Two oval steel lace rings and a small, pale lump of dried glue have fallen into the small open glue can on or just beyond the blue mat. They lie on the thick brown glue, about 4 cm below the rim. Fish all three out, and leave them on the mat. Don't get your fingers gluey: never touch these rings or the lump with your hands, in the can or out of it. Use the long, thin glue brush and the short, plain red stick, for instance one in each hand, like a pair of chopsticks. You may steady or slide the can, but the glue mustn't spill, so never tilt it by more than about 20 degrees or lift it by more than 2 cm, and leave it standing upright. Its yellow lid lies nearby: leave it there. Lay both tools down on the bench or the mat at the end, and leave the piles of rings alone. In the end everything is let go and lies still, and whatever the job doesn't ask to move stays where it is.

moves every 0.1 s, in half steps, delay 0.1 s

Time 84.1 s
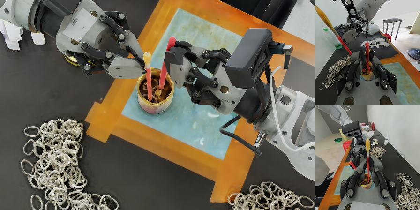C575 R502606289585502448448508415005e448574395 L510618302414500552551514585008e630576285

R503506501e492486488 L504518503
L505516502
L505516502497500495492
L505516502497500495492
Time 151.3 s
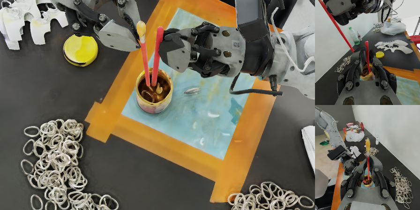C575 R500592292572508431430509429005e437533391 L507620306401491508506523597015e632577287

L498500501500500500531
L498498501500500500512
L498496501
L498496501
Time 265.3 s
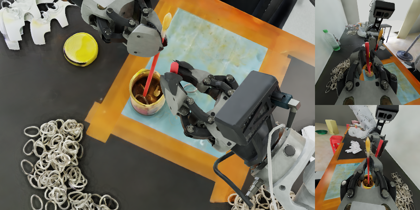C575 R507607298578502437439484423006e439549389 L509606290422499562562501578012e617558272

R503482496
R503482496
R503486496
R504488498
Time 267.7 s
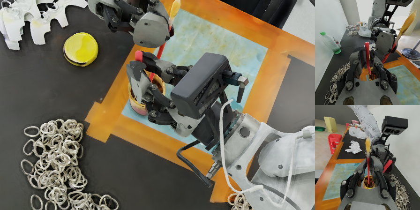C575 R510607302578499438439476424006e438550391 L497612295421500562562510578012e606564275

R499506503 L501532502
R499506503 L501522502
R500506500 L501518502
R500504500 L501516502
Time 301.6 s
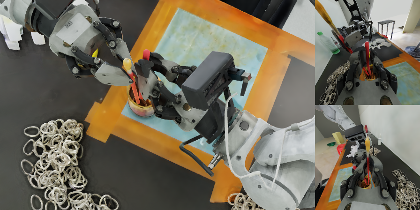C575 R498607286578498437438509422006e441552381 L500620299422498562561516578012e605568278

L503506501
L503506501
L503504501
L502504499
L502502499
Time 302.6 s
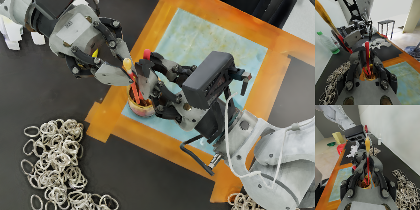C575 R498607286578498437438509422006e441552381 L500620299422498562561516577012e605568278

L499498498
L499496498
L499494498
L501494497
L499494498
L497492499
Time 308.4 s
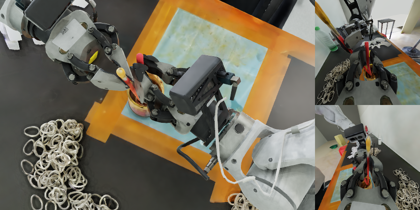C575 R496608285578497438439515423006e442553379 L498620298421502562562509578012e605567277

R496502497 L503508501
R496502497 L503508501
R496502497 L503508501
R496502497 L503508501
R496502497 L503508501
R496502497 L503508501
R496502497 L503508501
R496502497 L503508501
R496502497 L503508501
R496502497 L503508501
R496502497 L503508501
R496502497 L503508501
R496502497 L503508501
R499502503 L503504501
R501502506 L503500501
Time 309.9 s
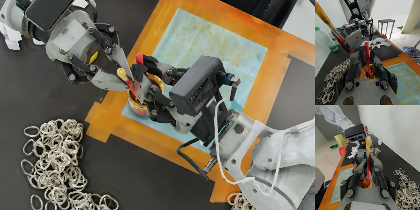C575 R497608285578497438439515422006e442553379 L498620297421502562562509578012e605567277

R503498505498500501500 L503496501
R502496504 L503492501
R501494502496500502500 L501488502498502501500
R501492502 L501484502
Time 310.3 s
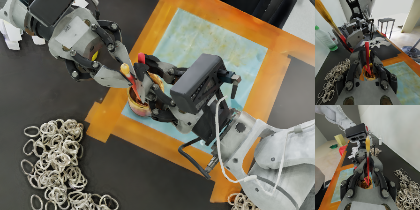C575 R498608286579497438439514422006e442553380 L499620298422504562562510578012e606566276

R500490500 L503484510497500504500
R502486499496502502500 L506488515
R499486498 L507488519498502505500
R498488496 L507490517
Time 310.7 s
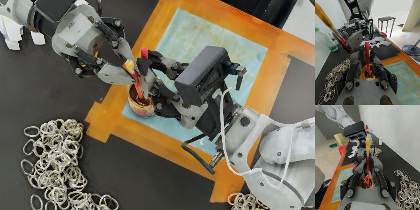C575 R499607287579498438439513422006e441552381 L500619300422504562562513577012e608565276

R496490493 L505492513
R497490495496502500500 L502500508
R498490496 L500504504
R498488496496500500500 L499508503
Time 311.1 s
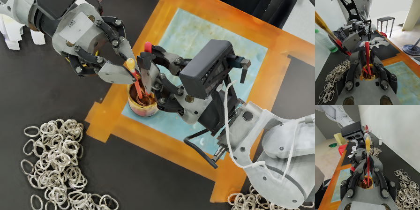C575 R499607287578497438439512422006e441552381 L501620301422504562562513577012e609565276

R498490496 L499508503
R497492495 L499506503
R497492495 L499506503
R498492496 L501508502
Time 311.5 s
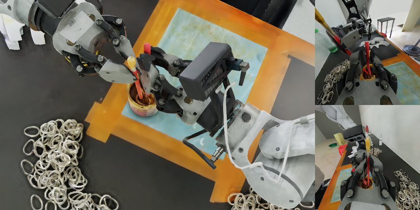C575 R499607287579497438439511422006e441552381 L501620301422503562562513577012e608566276

R498492496 L502510504
R499496498 L502508504
L504508503
L503508501
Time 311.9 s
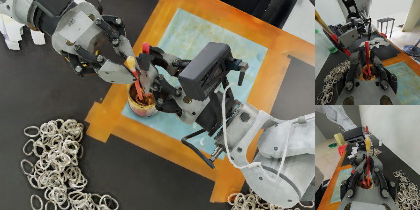C575 R499606287578497438439511422006e441552381 L500620301422502562562513577012e607567277

L503508501
L503508501
L504508503
L504508503
L504508503
L504508503
L504508503
L504508503
L504508503
L504508503
R502500499 L504504503
L504500503
R504500498 L503496501
R504500498 L503490501
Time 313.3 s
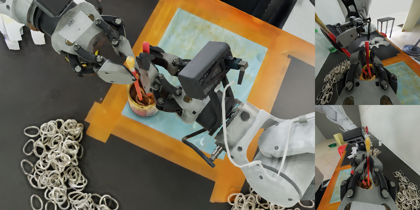C575 R499606287578497438438510422006e441552381 L501621301422504562562513577012e608566276

R505500497 L500488504
R505500497 L498488505
R506500499 L497490508
R504500500 L497490508
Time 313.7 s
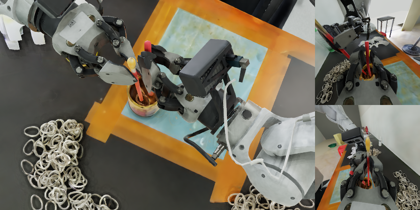C575 R499606286578497438438510422006e441552381 L501621302422504562562513577012e609566276

L498494505
L498498501
L498500501
L497502504
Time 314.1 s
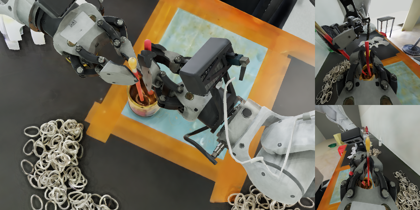C575 R499606286578497438439510422006e441552381 L501621302422504562562513577012e609566276

L497500504
L499502503
hold
hold
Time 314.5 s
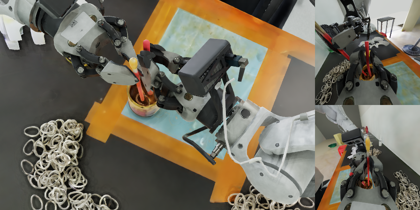C575 R499606286578497438439510422006e441552381 L501621302422503562562513577012e608567277

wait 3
L503498501500502504500
R499500498 L505496497503502510500
R497500499498502501500 L504496495505500509500
L502496495505500506500
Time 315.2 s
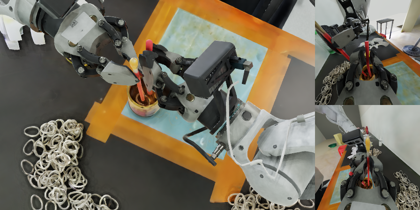C575 R499606286578497438438510422006e441552381 L502621302423498563562515577011e607568278

R498500501 L502496495504500507500
R497500499 L500496496504500507500
L498500496
L495502496
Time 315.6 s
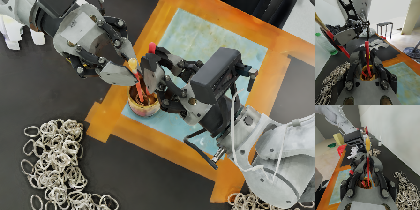C575 R499606286578497437438510422006e441552381 L502621302423494563562516577011e606569279

L497502495
L497502495
R499500498 L497502495
L496502493
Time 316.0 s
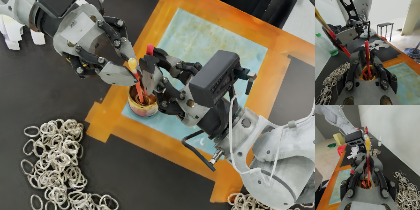C575 R499606286578497437438510422006e441552381 L502621301423494563562516577011e604570279

R499500498 L498500492
R499500498 L498500492
R499500498 L498502492
R501500497 L495502491
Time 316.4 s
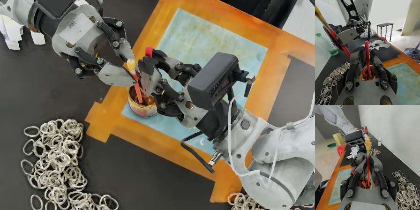C575 R499606286578497437438510422006e441552381 L501621300423493563562515577011e604570279

R499500498 L495500491
R499500498 L495500491
L498500492
L499500494
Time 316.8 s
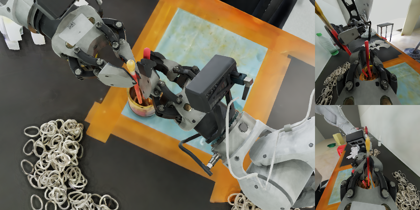C575 R499606285578497437438510422006e441552381 L501621300423493563562515577011e603570279

L500500496
L500500496
L500500496
L500500496
L500500496
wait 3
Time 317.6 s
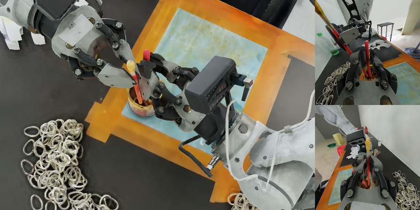C575 R499606285578496437438510422006e441552381 L501621299423494563562516577011e603570279

hold
R500502500
R500504500
R500506500
R501506502
R501506502
R500506500
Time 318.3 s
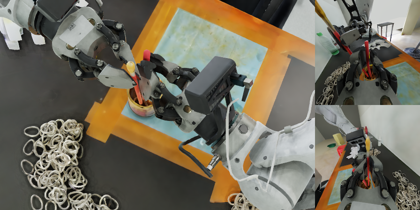C575 R499607285578496437438510422006e442553380 L501621299423494563562516577011e603570279

R498506501
R501506502
R501504502
L499500498
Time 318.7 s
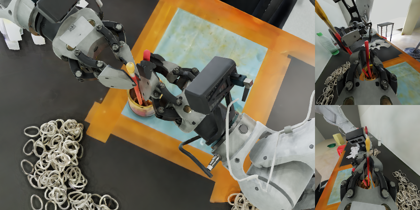C575 R499607285578496437438510422006e442553380 L501621299423494563562516577011e603570279

hold
L497500499
L496500500
hold
L497502499
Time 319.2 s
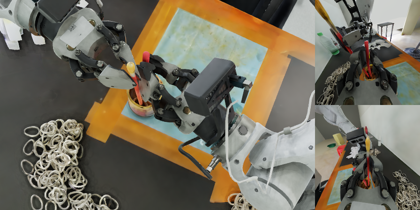C575 R499607285578496437438510422006e442553380 L500621298423494563562515577011e602570279

hold
L500504500
L500506500
L501504502
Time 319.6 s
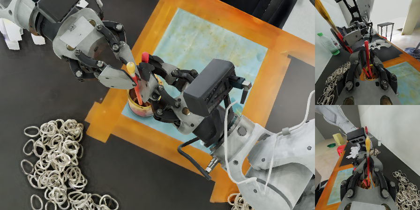C575 R499607285578496437438510422006e442553380 L500621298423494563562516577012e602570280

L501504502
L501504502
L501504502
L501504502
L501504502
L501504502
L501504502
L501504502
L501504502
L501504502
L501504502
L501504502
R500502500
L501502502
hold
L500500500
hold
hold
L500498500
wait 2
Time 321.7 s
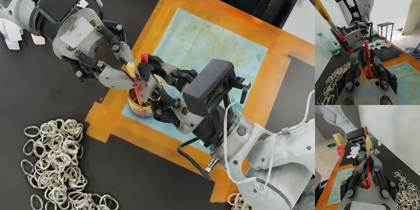C575 R499607285578496437438509422006e442553380 L500621298423494563562516577011e602570280

L499496498
L499496498
L500494500
L500494500
L499494498
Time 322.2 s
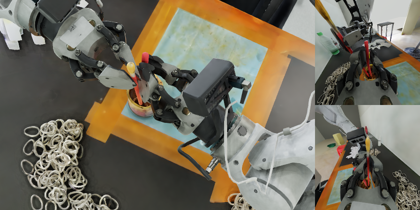C575 R499607285578496437438510422006e442553380 L500621298423495563562515577011e602570279

L497494499
L497494499
L497494499
L497494499
L498494501
L498496501
hold
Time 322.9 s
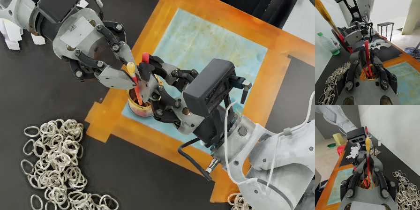C575 R499607285578496437438510422006e442553380 L500620298423494563562515577011e602570279

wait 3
L500498500
L500496500
hold
L501498497
hold
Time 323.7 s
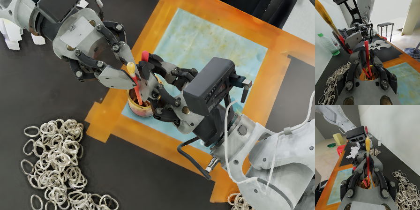C575 R499607285578496437438510422006e442553380 L500620298423494563562516577011e603569279

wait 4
R498502501
R496500502
R496500505
R496498505
R497498504
R500498504
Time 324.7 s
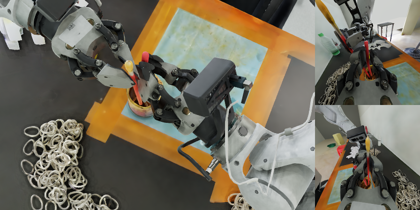C575 R498607286578496437438510422006e442553381 L500620298423494563562516577011e603569279

R500498504
R500498504
R502498504
R502498504
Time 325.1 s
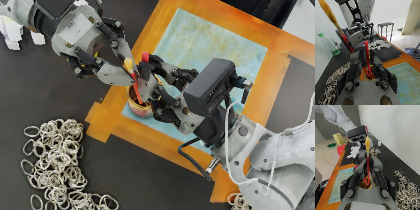C575 R498607287578496437438510422006e441553381 L500620298423494563562516577011e603569279

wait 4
R501498497
R500498496
R498498492
R498498492
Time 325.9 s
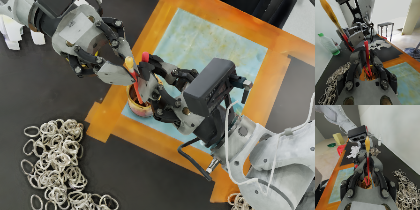C575 R498607286578497437438510422006e441553381 L500620298423494563562516577011e603569279

R496496493
R495496496
R494496497
R492496497
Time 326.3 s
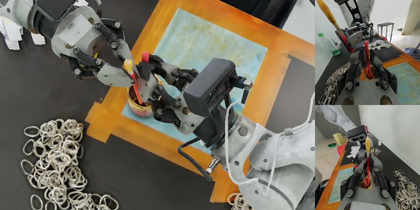C575 R498607286578497438438510422006e441553381 L500620298423494563562516577011e603569279

R494496497
R494496497
R496496497
R496496497
R496496497
R496496497
R496496497
R498496496
R499496498
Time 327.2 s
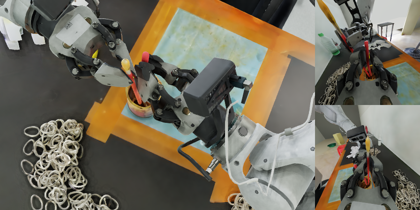C575 R497607286578497437438510422006e441553381 L500620298423494563562516577011e603569279

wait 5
R498498501
R499500503
R502500504
R502500504
R502500504
R502502504 L500500500
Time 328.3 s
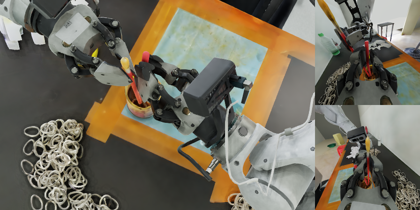C575 R497607286578496437438510422006e441552381 L500620298423494563562516577011e603569279

R502502504
R502502504
R501504502 L500500500
R501504502
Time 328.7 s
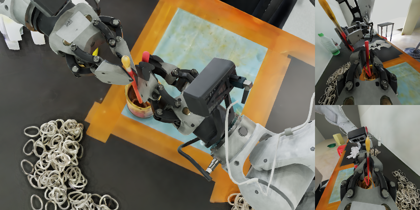C575 R498606287578496437438510422006e441552381 L500620298423494563562516577011e603569279

R499504503
L500500500
R501502502 L501498502
R500500500498500501500 L503498505
R500498500 L505498506
R499498498496500502500 L506500508
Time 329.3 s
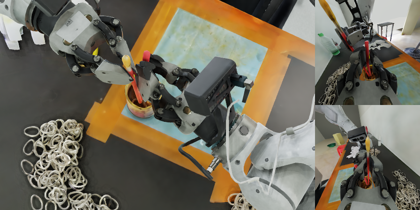C575 R498607287578496437438509422006e441552382 L501619298423494563562516577011e603569279

R501498502495500503500 L503502505
R503498505493500504500 L502504504
R505498506493500504500 L502508504
R504498507495500503500 L502510504
